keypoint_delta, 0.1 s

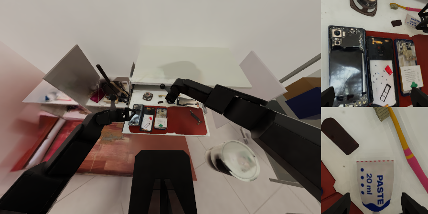R 78 558 383, -14 99 8, 52 1 85, 55. L -181 467 229, 48 70 52, 87 -47 -17, 83. Base. Camera 593, 0 87 50, 100 0 0

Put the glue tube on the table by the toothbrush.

R520466490479496516488493520 L500500500504498499496502501 B500500500
